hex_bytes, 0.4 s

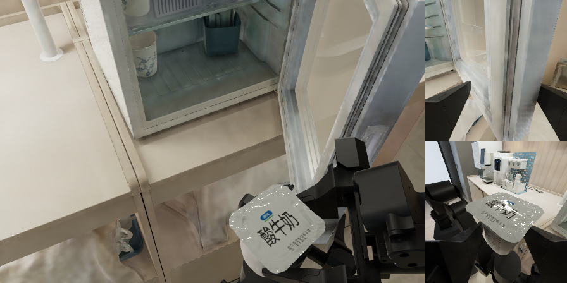R 58 327 147, -95 29 10, 10 -1 100, 52. L 163 532 301, 58 2 81, 81 0 -58, 85. Camera 615, 0 77 63, 100 0 0

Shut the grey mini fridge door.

80080080080A7FF7EA7157FD70B75081E7F9801000
